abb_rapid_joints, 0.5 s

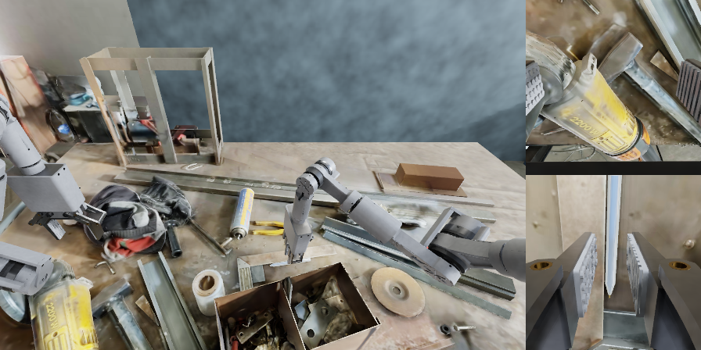R joints -47 97 65 -78 25 100 126, 498 -83 51, 11 3 -99, -97 -21 -11, 20. L joints 38 81 -92 -110 -53 151 -55, 424 429 241, -1 1 -100, 1 -100 -1, 81. Torso joints 283. Base. Camera 57 0 725, 78 0 -63, 0 -100 0
T_ROB_R: MoveAbsJ [-47.0,96.8,65.1,-78.4,24.5,100.4,125.9], vmax, fine, tool0;
T_ROB_R: g_MoveTo 20.2;
T_ROB_L: MoveAbsJ [37.9,80.6,-91.6,-109.9,-52.9,150.5,-54.9], vmax, fine, tool0;
T_ROB_L: g_MoveTo 80.6;
Set_torso [283.0];
Set_base [0.0,0.0,0.0];

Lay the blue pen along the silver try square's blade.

T_ROB_R: MoveAbsJ [-32.9,91.9,63.1,-73.3,40.7,107.3,89.7], vmax, fine, tool0;
T_ROB_R: g_MoveTo 60.7;
